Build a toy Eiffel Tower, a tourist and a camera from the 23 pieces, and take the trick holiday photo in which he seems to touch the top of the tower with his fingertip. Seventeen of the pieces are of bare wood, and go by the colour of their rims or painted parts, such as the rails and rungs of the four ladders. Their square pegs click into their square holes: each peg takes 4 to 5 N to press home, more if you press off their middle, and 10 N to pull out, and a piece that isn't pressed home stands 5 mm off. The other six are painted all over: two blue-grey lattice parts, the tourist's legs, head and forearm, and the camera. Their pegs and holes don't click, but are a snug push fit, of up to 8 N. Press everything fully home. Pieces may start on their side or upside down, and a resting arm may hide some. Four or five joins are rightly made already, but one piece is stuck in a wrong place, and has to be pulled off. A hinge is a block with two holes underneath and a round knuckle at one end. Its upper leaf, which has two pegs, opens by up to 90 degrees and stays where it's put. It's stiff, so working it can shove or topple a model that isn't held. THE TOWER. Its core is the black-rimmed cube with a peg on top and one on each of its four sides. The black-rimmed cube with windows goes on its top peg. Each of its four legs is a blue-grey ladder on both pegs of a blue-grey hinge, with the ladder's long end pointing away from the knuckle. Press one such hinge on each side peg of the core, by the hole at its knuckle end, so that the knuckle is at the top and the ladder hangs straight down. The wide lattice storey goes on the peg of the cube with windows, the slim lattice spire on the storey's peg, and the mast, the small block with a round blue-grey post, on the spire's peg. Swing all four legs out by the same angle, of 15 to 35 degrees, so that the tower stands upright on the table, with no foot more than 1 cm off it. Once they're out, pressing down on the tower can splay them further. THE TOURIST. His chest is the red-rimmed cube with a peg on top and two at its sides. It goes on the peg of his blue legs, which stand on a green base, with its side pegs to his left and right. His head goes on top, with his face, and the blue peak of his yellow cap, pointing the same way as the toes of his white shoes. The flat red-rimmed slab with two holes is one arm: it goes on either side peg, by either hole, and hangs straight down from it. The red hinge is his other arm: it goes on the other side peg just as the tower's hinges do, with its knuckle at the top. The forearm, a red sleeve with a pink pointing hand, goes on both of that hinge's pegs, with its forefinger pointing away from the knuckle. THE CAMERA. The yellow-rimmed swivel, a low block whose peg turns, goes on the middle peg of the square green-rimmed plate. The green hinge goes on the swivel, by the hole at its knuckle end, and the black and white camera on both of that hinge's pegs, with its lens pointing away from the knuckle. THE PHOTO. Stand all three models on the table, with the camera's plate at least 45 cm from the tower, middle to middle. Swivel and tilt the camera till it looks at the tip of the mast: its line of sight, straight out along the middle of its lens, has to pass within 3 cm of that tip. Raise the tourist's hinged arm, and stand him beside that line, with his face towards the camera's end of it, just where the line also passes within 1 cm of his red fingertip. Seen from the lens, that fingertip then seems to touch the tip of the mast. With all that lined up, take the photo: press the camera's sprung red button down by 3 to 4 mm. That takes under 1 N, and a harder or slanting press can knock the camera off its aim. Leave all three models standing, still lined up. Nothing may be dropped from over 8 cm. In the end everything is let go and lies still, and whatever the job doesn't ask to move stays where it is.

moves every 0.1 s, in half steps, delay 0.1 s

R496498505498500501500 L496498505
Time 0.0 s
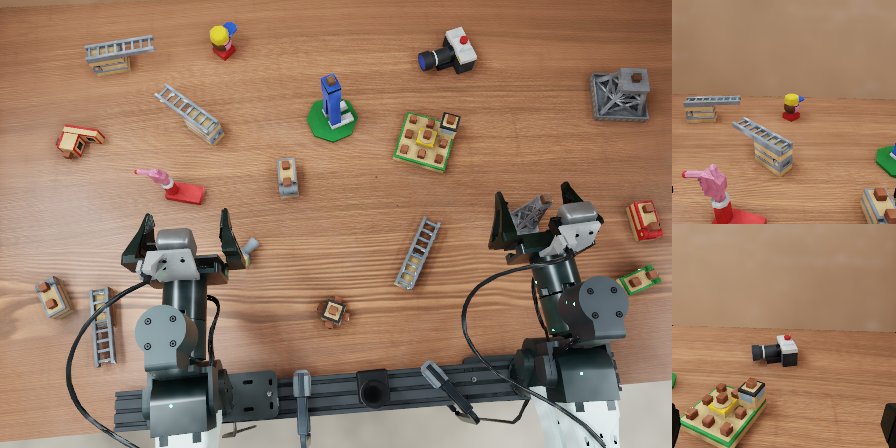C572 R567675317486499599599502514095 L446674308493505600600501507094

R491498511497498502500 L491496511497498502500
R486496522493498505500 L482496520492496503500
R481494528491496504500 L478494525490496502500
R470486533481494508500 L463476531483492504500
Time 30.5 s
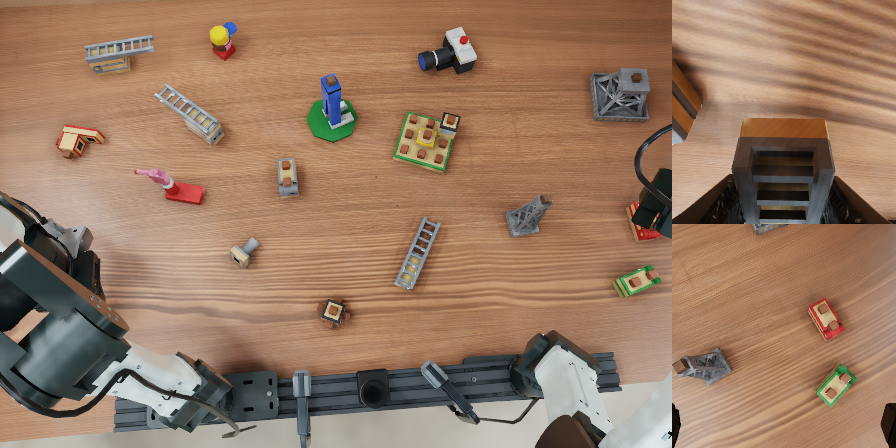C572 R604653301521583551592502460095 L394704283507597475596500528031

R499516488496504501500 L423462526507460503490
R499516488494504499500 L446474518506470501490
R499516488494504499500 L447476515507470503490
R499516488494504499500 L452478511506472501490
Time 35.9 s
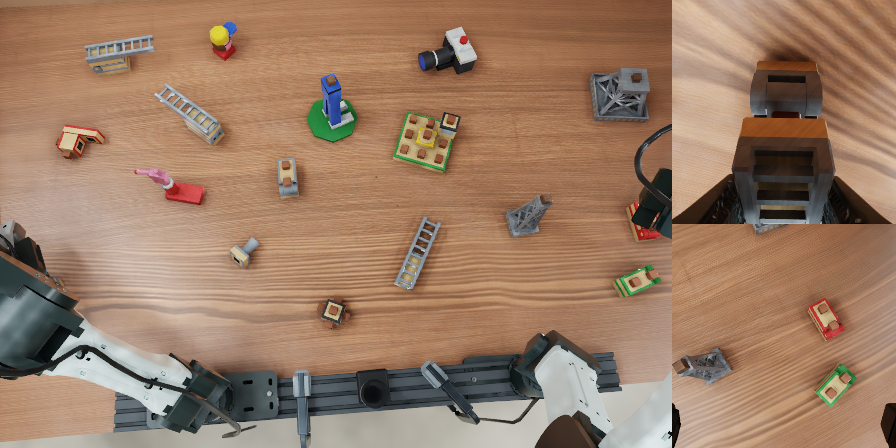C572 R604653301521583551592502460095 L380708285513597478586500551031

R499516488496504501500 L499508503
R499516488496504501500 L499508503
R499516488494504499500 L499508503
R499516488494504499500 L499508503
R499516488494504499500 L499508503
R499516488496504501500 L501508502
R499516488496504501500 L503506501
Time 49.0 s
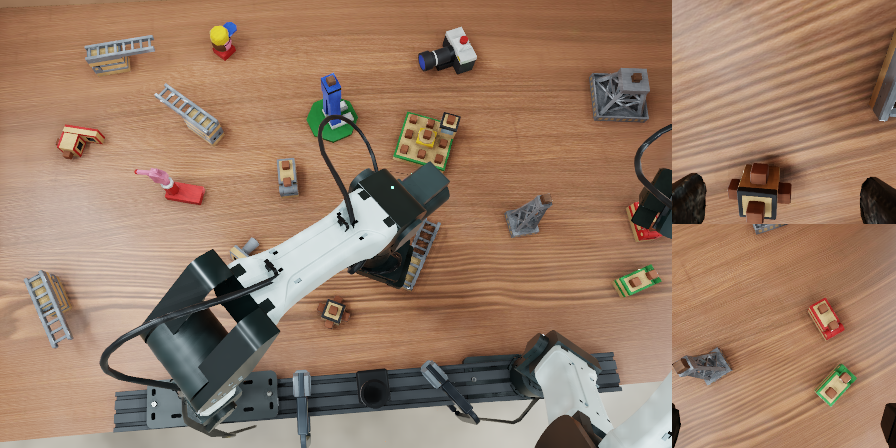C572 R604653301521583551592502460095 L512702295493600496593505465064

R499516488496504501500 L586492518508510487500
R499516488494504499500 L576492515508510487500
R499516488494504499500 L564490514506508488500
R499516488494504499500 L550492516506506488500
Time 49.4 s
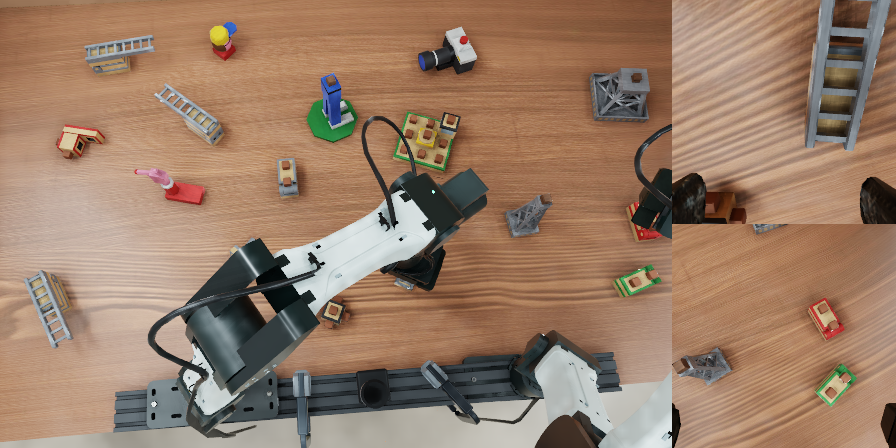C572 R604653301521583551592502460095 L522705295495600497591503459064

R499516488496504501500 L541496518508504490500
R499516488496504501500 L535498515506504491500
R499516488494504499500 L532496514506504491500
R499516488494504499500 L532492514506502491500
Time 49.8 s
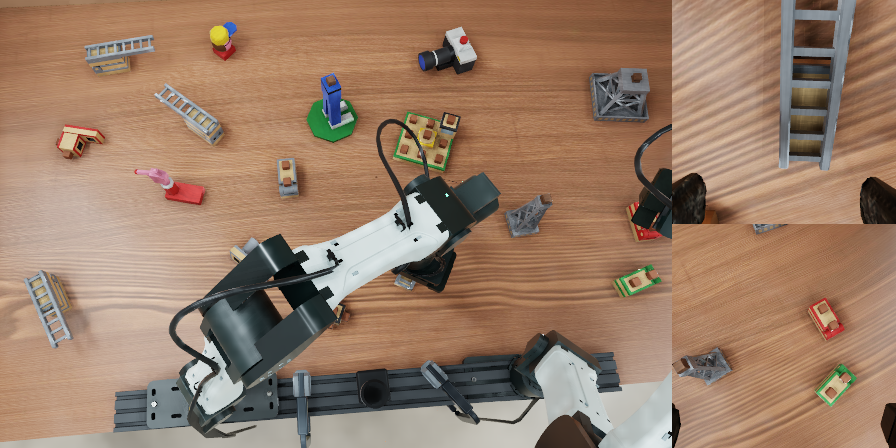C572 R604653301521583551592502460095 L526708295496600497590503457064

R499516488494504499500 L527492515508502490500
R499516488496504501500 L525494515508502490500
R499516488496504501500 L518496512506500491500
R499516488494504499500 L511496509504500495500
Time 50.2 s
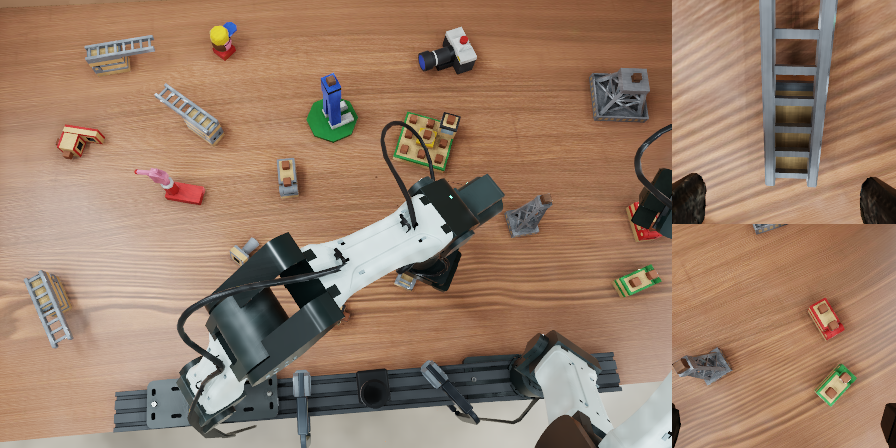C572 R604653301521583551592502460095 L528709296498600499590501456064

R499516488494504499500 L507496507
R499516488494504499500 L506494505
R499516488496504501500 L507492507
R499516488496504501500 L507490507
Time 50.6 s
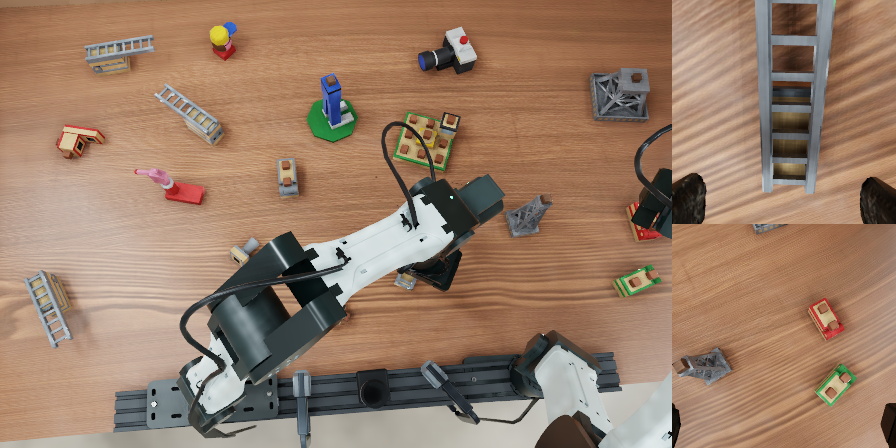C572 R604653301521583551592502460095 L528709296498600499590501456064

R499516488494504499500 L507490507
R499516488494504499500 L507490507
R499516488494504499500 L507490507
R499516488496504501500 L507490507
R499516488496504501500 L506490505
R499516488494504499500 L506490505
R499516488494504499500 L505492504
R499516488494504499500 L505490504
R499516488496504501500 L504510502
R499516488496504501500 L503524501502500499500
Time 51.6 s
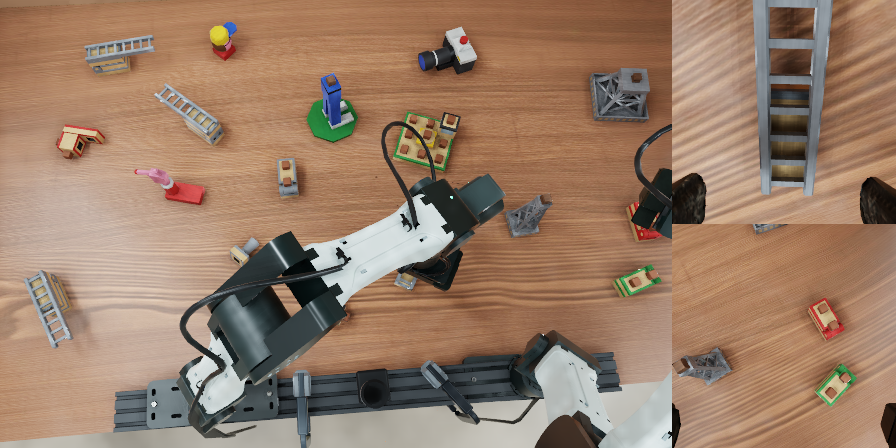C572 R604653301521583551592502460095 L529710297500600500590500456064

R499516488494504499500 L494534495
R499516488494504499500 L490538492
R499516488494504499500 L491536494
R499516488496504501500 L494530495
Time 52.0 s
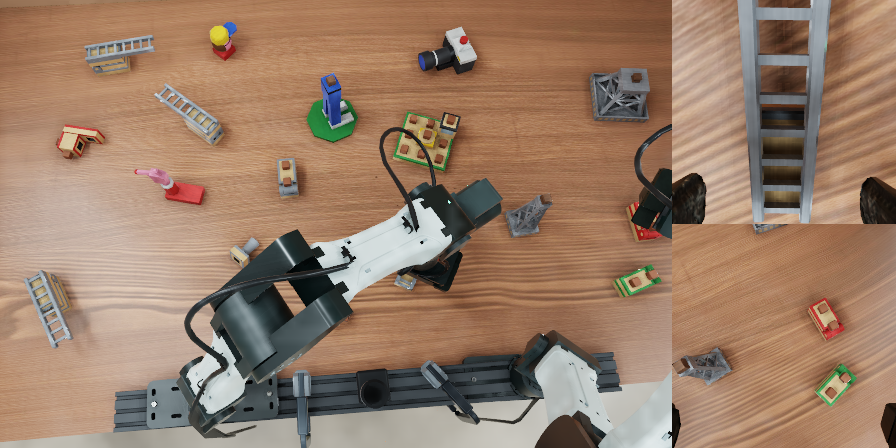C572 R604653301521583551592502460095 L529714297500600500590500456064

R499516488496504501500 L494524495
R499516488494504499500 L495522496
R499516488494504499500 L493522497
R499516488494504499500 L493524497
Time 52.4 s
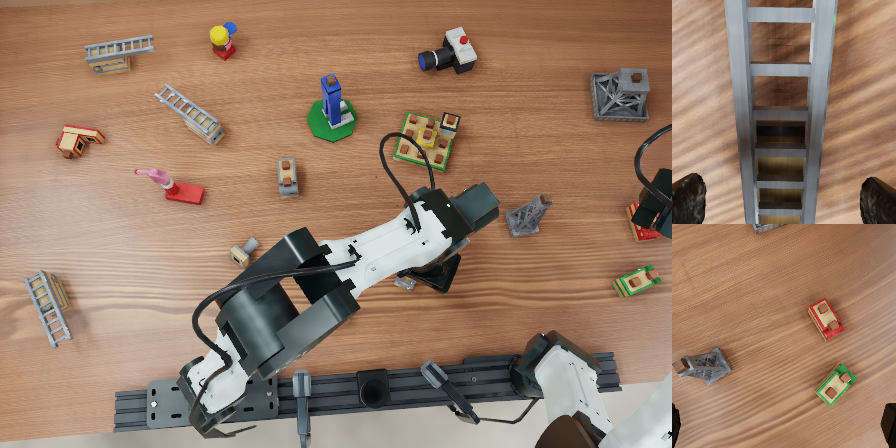C572 R604653301521583551592502460095 L530717297500600500590500456064

R499516488496504501500 L492518496
R499516488496504501500 L493512497
R499516488494504499500 L494506499
R499516488494504499500 L494506499
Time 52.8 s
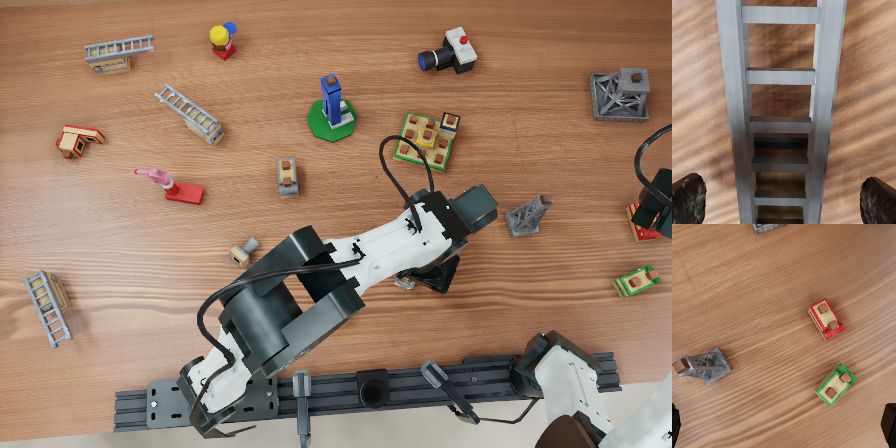C572 R604653301521583551592502460095 L529719297500600500590500456064

R499516488494504499500 L494506499
R499516488496504501500 L494504499
R499516488496504501500 L494504499
R499516488494504499500 L494506499
R499516488494504499500 L494504499
R499516488494504499500 L494504499
R499516488496504501500 L494504499
R499516488496504501500 L494504499
R499516488494504499500 L494504499
R499516488494504499500 L494504499
R499516488494504499500 L494504499
R499516488496504501500 L494504499
R499516488496504501500 L494504499500500500460
R499516488494504499500 L497504499500500500460
R499516488494504499500 L500500500500500500473
R499516488494504499500 L501498502502500499486
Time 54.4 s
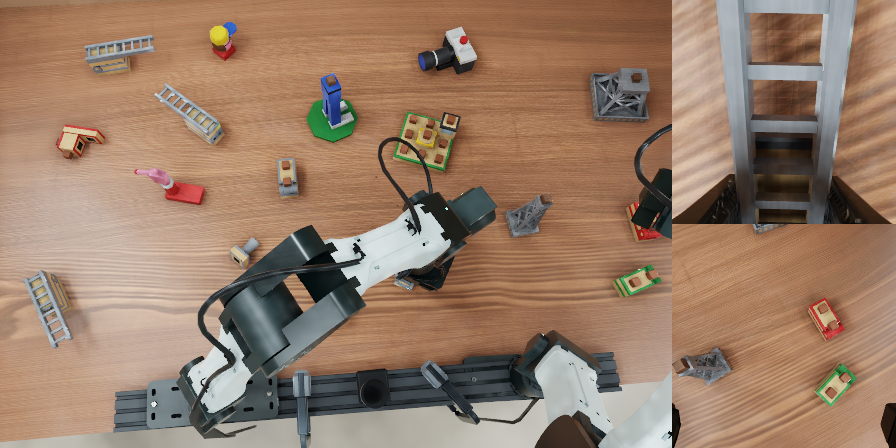C572 R604653301521583551592502460095 L529720297499600499590500456031

R499516488496504501500 L501498502502500499486
R499516488496504501500 L501498502500500500486
R499516488494504499500 L500498500
R499516488494504499500
R499516488494504499500
R499516488496504501500
R499516488496504501500
R498516490494504499500
R499516488494504499500
R499516488494504499500
R499516488496504501500
R499516488496504501500
R499516488496504501500
R499516488494504499500
R499516488494504499500
R499516488494504499500 L507472503502500496490
R499516488494504499500 L513446505503500493490
R499516488496504501500 L504422519504496492490
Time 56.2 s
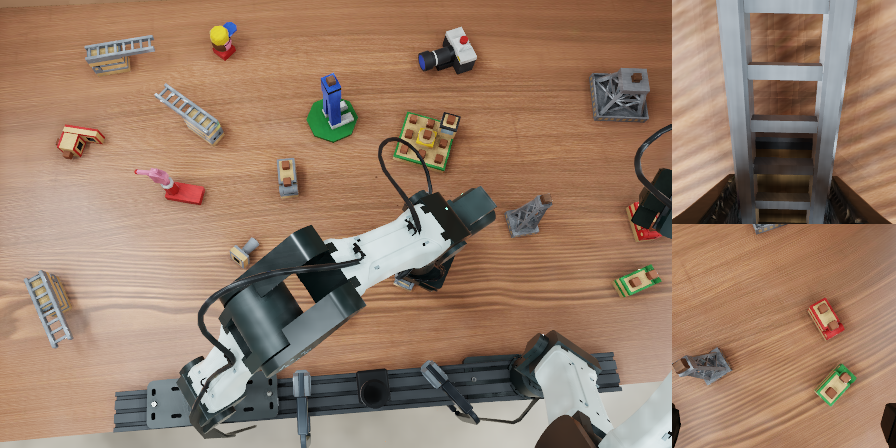C572 R604654301521583551591502460095 L527719296497600498590502456031

R500512490 L500404539508492487490
R500510493 L480418552508488487490
R500510493 L457444561508482490490
R500510493 L450468554505484494490
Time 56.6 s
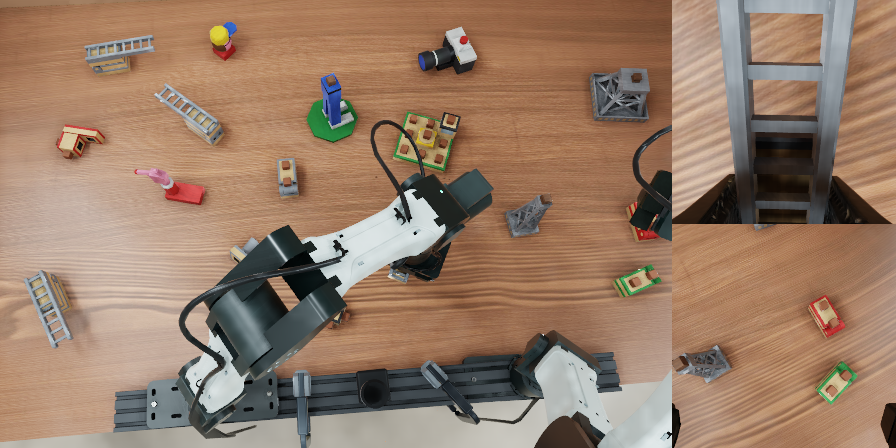C572 R604654301521584551591502460095 L523710301498600498593501463031

R500510493 L443474551504486495490
R500510493 L438472550504486495490
R500510493 L434468556504484495490
R500510493 L434464556505484494490
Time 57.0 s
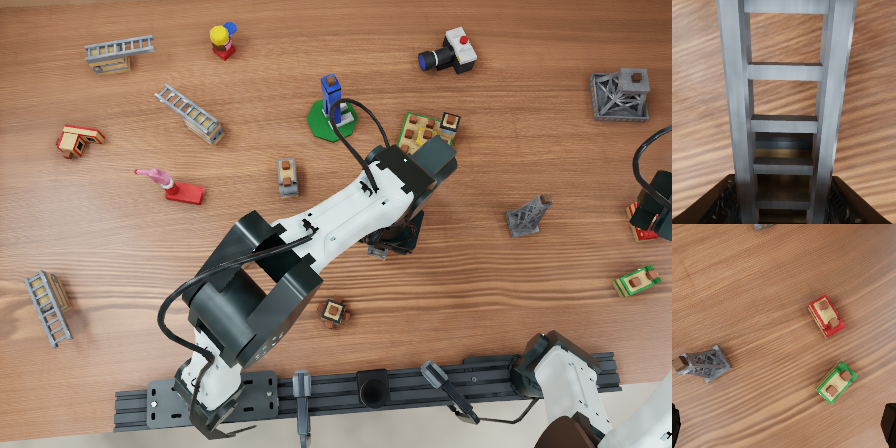C572 R604655301521584550591502460095 L512709311498600499597501476031

R501506494 L436464554507486495490
R501502497 L436464554507486495490
L436466554507486495490
L436464559508484494490
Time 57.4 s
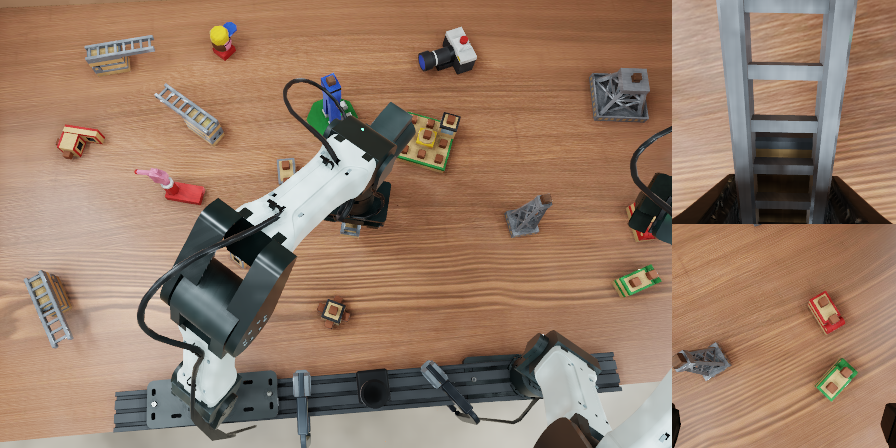C572 R604655300521584550591502459095 L501707318498600498599502486031

L438460562508484494490
L441456565510486493490
L441456570512486492490
L440462568511486495490
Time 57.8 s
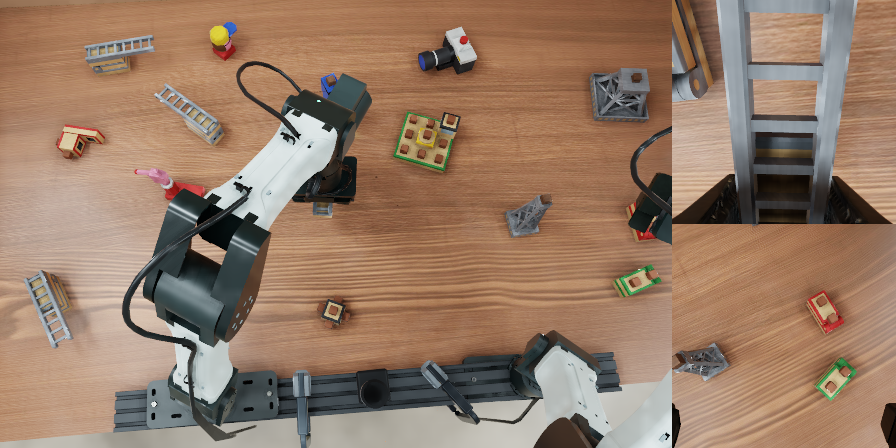C572 R604655300522584550591501458095 L490704327499600499600501498031

L441468565509486496490
L446476559507488495490
L452486550503490498490
L462488541503492498490
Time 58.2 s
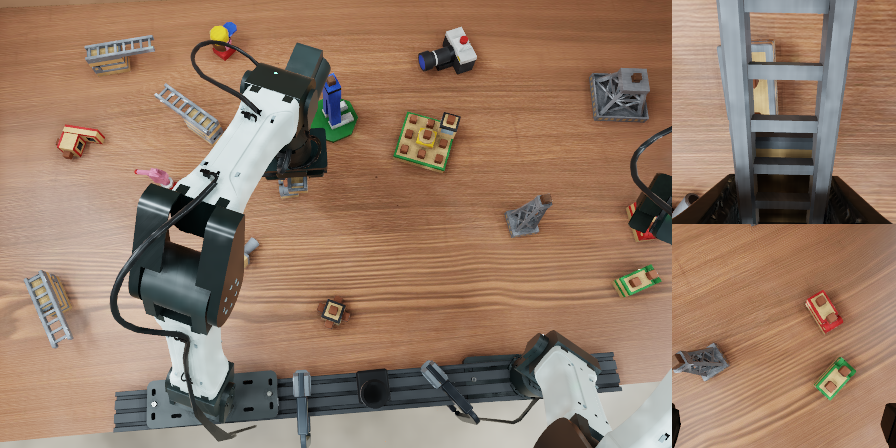C572 R604655300522584549591501458095 L479701335500600501600500509031

L478500532
L488510525
L492516520
L493516517503500498490
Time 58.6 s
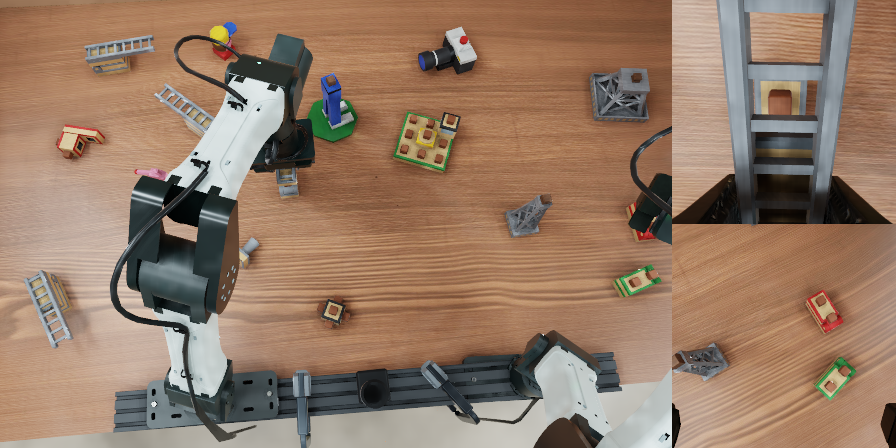C572 R604655300522584549591501458095 L477702338500600502599500510031

L491518511
L492516506
L494520502
L496522501
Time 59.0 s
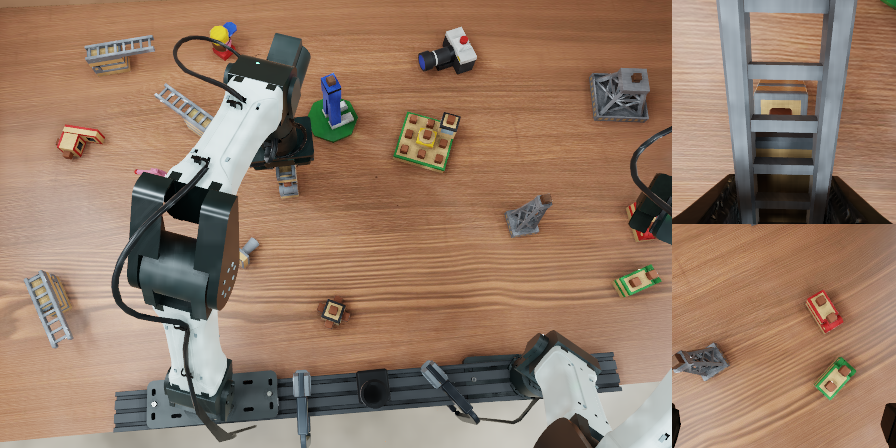C572 R604655300522584549591501458095 L477703339500600503599499511031

L496526501
L494522499
L494514499
L496508501
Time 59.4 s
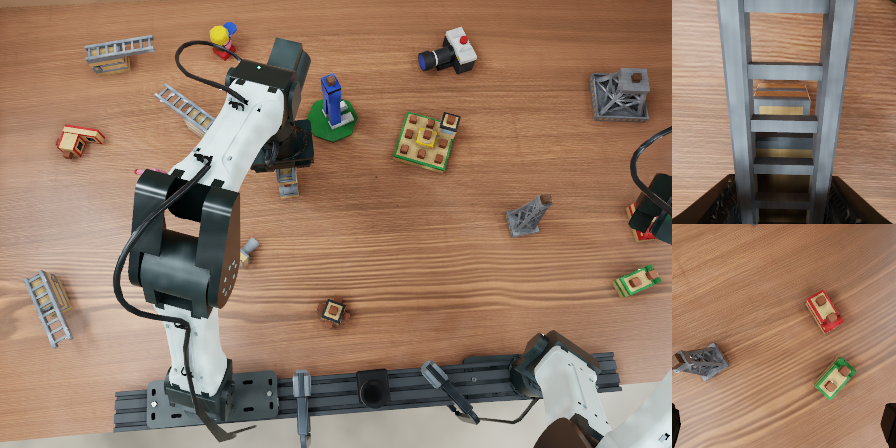C572 R604655300522584549591501458095 L476705339500600503599499511031

L497508502
L497508502
L497508502
L497508502
L497508502
L496506501
L494504499
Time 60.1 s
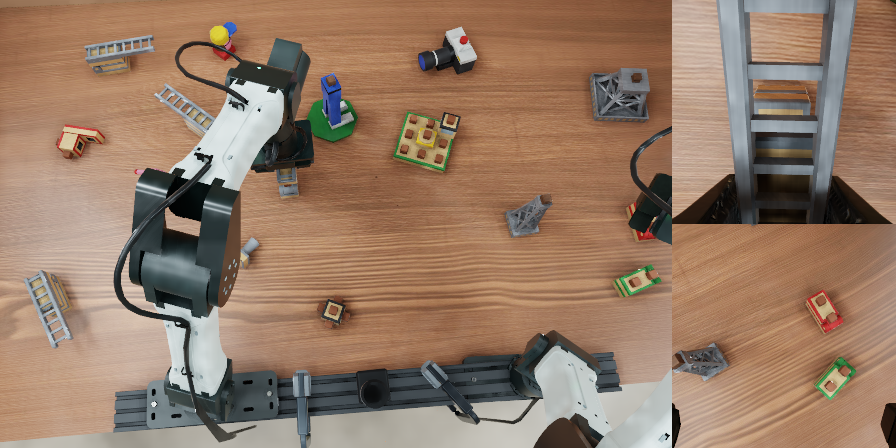C572 R604655300522584549591501458095 L476706339501600502599499511031

hold
hold
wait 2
L503504501
L506506498
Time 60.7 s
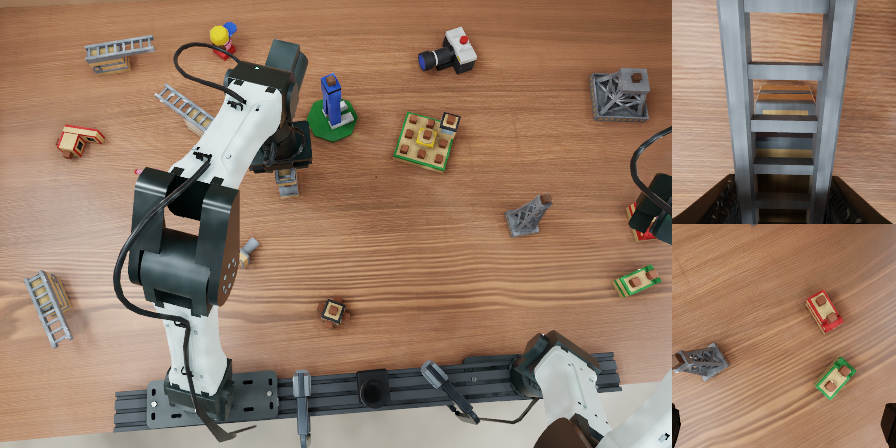C572 R604655300522584549591501458095 L476706339501600502599499510031

L505508497498500501490
L505510497
L505508497
L505504497
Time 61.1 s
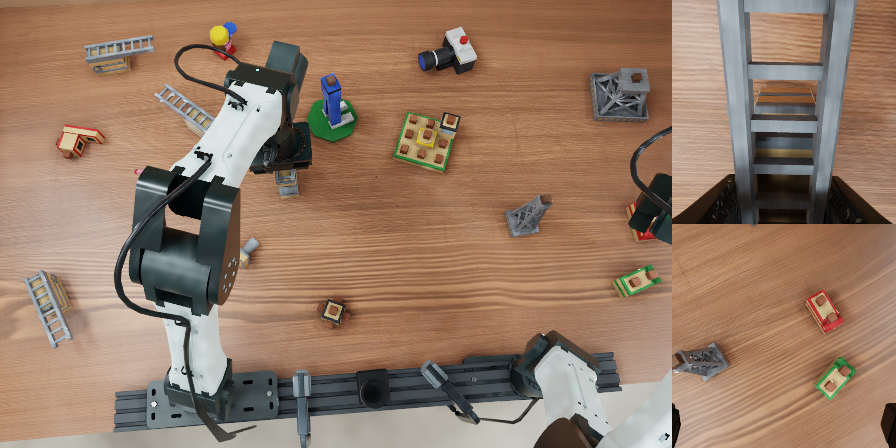C572 R604655300522584549591501458095 L476708339501600502599499510031

L506502498
L506500498
L506500498
L506502498
L506502498
L506500498
L506500498
L506500498
L506500498
L506500498
L504500499
hold
L504502499499500503490
L506504498
L506502498
hold
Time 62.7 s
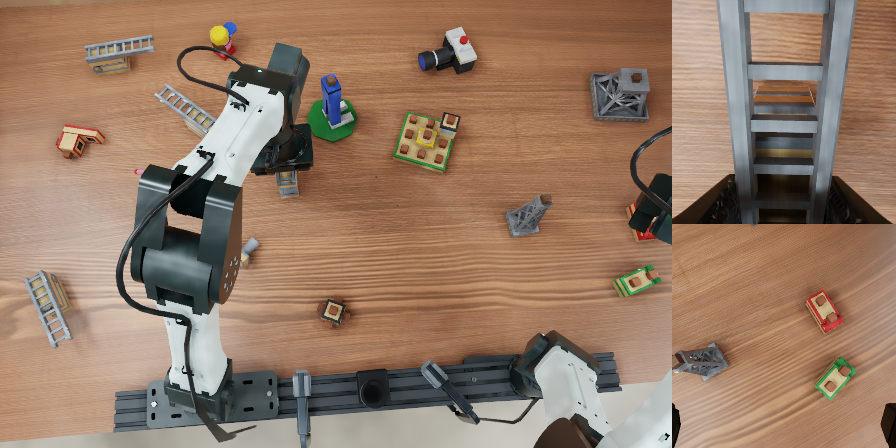C572 R604655300522584549591501458095 L477708339501600501600499510031

hold
hold
L497498502
L490498502501496502490
L490498502
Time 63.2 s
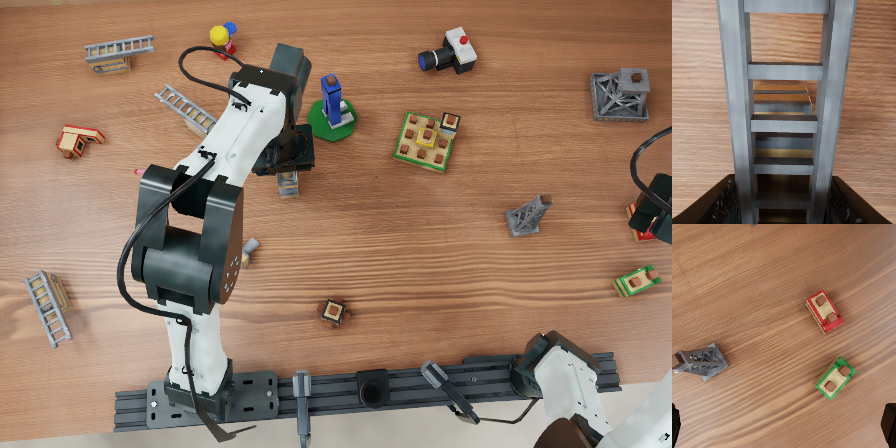C572 R604655300522584549591501458095 L477708339501600501599499510031

L492498503
L494498502
L494498502
L494498502
L494498502
L494498502
L494498502
L494498502
L494498502
L494498502
L496498501
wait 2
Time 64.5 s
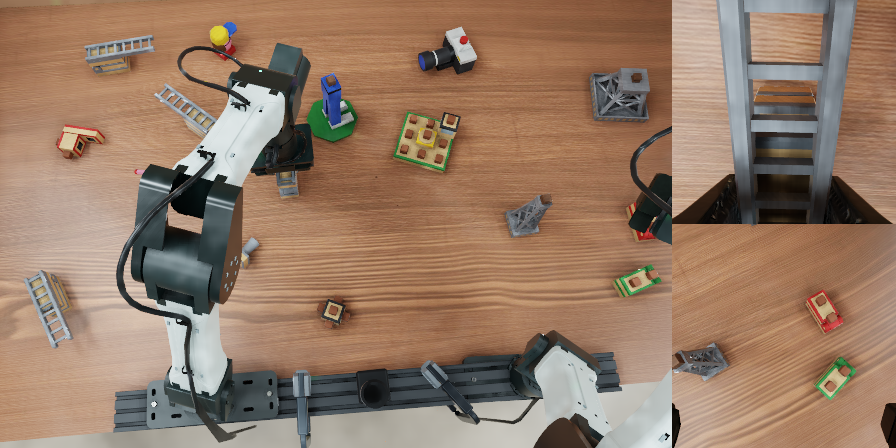C572 R604655300522584549591501458095 L476708339500600501599500511031

hold
L502504499497500499490
L502510496
L503510498
L502516496494500499490
L502520496493502500490
L502514496494502499490
L504506499
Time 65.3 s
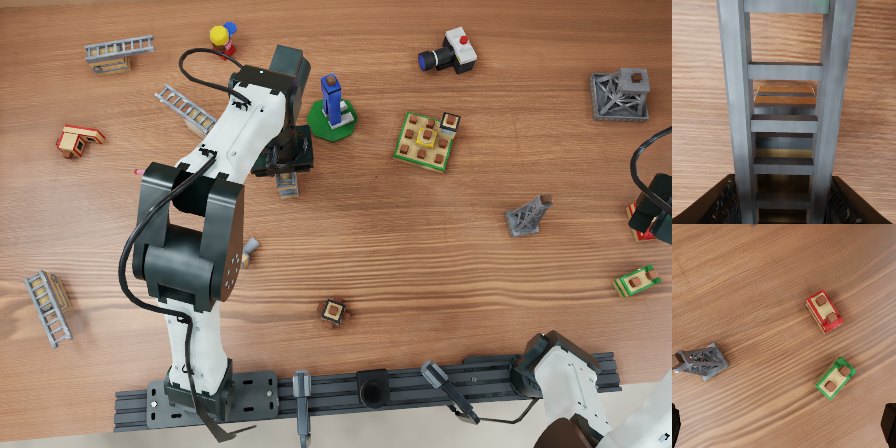C572 R604655300522584549591501458095 L476710338499600500599501511031

hold
hold
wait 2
L504500502
L504498502
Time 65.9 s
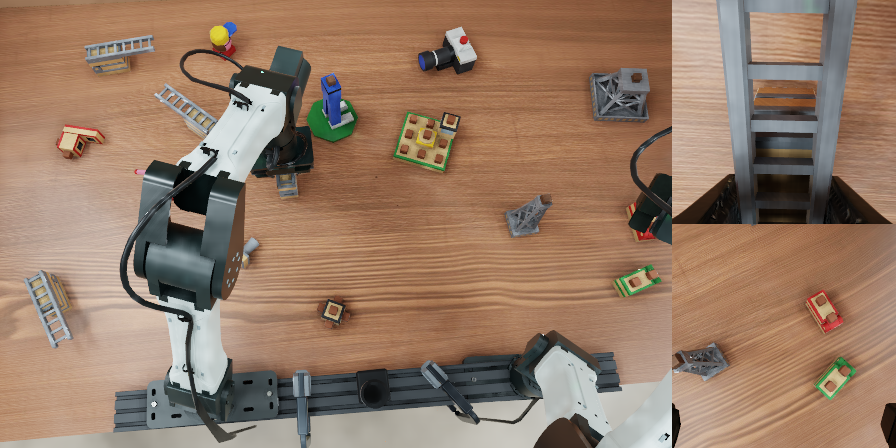C572 R604655300522584549591501458095 L476710338499600499599501511031

L505498504
L505498504
L505498504
L505498504
L505498504
L503498505
L502498503
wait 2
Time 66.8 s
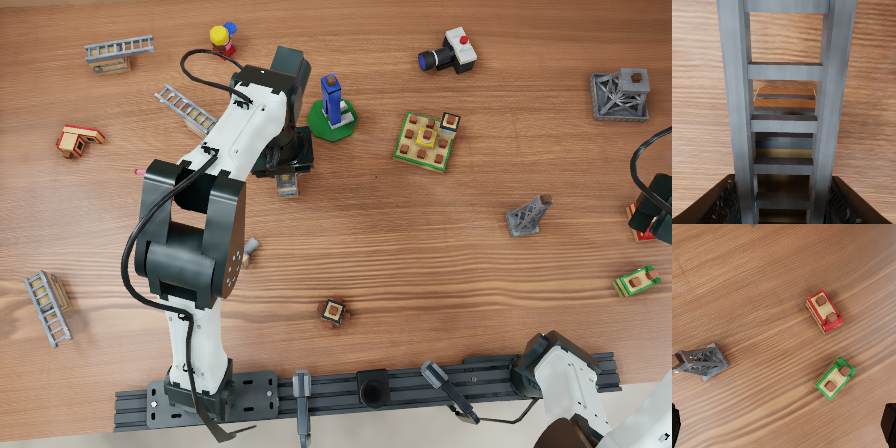C572 R604655300522584549591501458095 L476711338499600499599501511031

L499514496497500499490
L496528488494500502490
L495540482491500501490
L493550476488500504490
L494560467483500504490
L494566460482502505490
L495560462482502505490
L494558460482502505490
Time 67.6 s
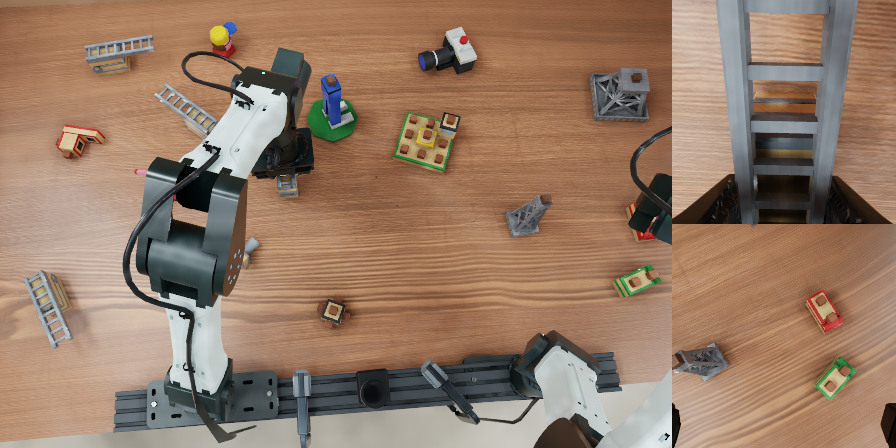C572 R604655300522584549591501458095 L476712338499600498599501511031

L497540475490502502490
L501522487496502501490
L500512493500500500490
L500502500502500499490
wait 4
L500502500502500499538
L500502500502500499538
L499502498502500499523
L499502496
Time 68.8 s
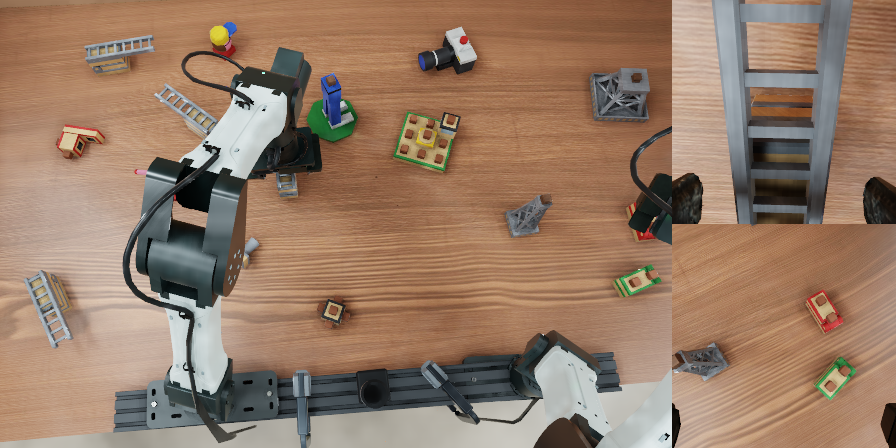C572 R604655300522584549591501458095 L476712339500600500599500511068

L498502494
L498502494
R509508506494498499500 L497480492
R517514510492496498500 L497460492496500501500
R531528520483490497500 L497440495
R539536529479484495500 L501424512506500498500
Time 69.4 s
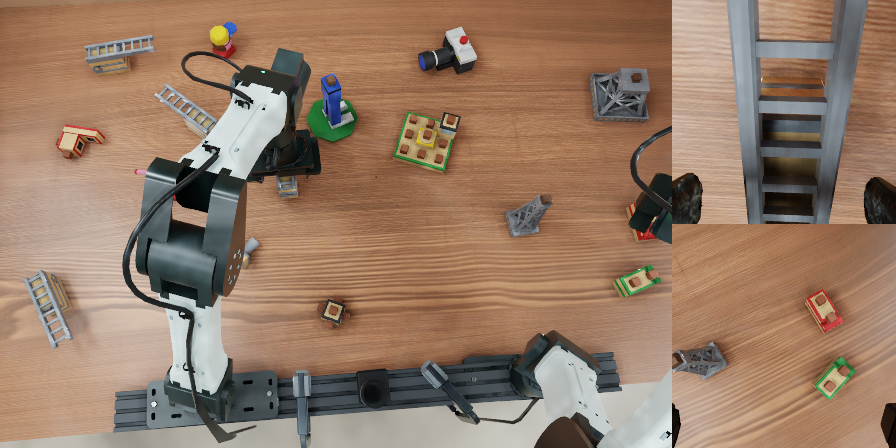C572 R605656301521585548592500460095 L475709337498600494599502511068

R551550535473480497494 L503436515509500499500
R556556535472478495494 L502446513510500498500
R544540525478480493500 L502456510510500498500
R544542521479478495492 L503464508509500499500
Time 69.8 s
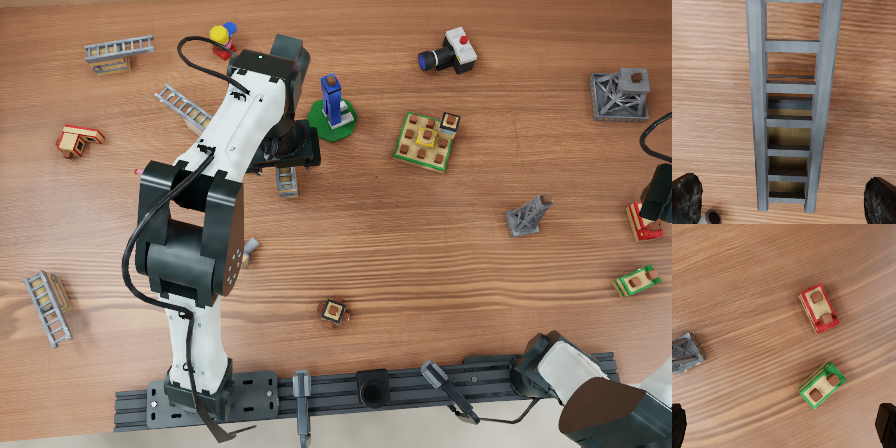C572 R612667307515592535595496469090 L475705338498600494599502511068

R548548523478476496492 L504466509510500498500
R546546521481478496500 L505468511510500498500
R546550521479476498493 L504468509510500498500
R548552520479474498493 L503468508509500499500
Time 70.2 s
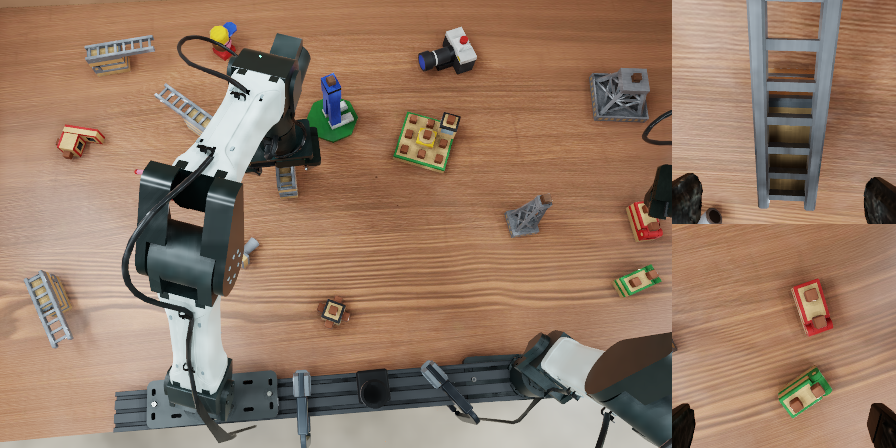C572 R618676309511596525598494480078 L475705338498600494599502511068

R545550520482476498500 L503468508509500499500
R544552518482474498493 L503468508509500499500
R546554517483472500493 L503468508510500498500
R544552514483476500500 L503468508510500498500
